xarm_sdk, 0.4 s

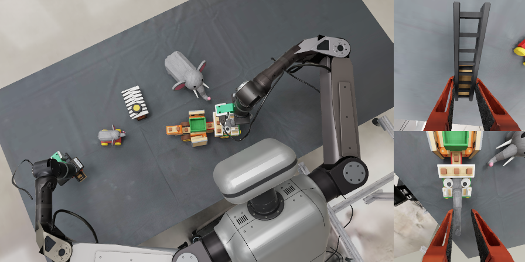R 326 -132 230, 5 1 -100, 91 -42 4, 31. L 458 515 80, 1 -4 -100, 21 -98 4, 31. Camera 151 139 1281, 18 -10 -98, -49 -87 0
right.set_servo_cartesian([325.6, -132.0, 230.2, 177.9, -1.8, 65.2])
right.set_gripper_position(266)
left.set_servo_cartesian([458.4, 515.1, 80.2, 177.6, -0.3, 11.9])
left.set_gripper_position(268)

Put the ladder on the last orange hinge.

right.set_servo_cartesian([325.7, -132.0, 230.2, 178.0, -1.7, 65.1])
right.set_gripper_position(257)
left.set_servo_cartesian([455.2, 493.0, 93.0, 177.2, -0.2, 14.2])
left.set_gripper_position(161)
